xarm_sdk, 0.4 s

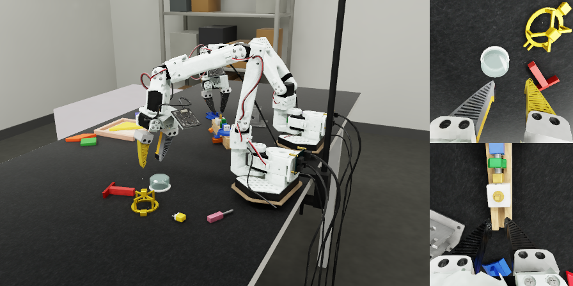R 232 -169 53, -18 6 -98, 79 61 -11, 8. L 182 192 65, 13 5 -99, 35 93 9, 27. Camera -224 738 340, 42 -84 -35, -89 -45 0
right.set_servo_cartesian([231.7, -169.2, 52.8, -173.7, -8.9, 126.8])
right.set_gripper_position(61)
left.set_servo_cartesian([182.5, 191.9, 65.0, 174.9, 5.9, 158.8])
left.set_gripper_position(208)

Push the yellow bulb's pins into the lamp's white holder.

right.set_servo_cartesian([231.8, -169.2, 53.2, -173.8, -8.8, 126.8])
right.set_gripper_position(56)
left.set_servo_cartesian([116.3, 253.9, 46.1, 178.2, 1.6, 170.1])
left.set_gripper_position(197)
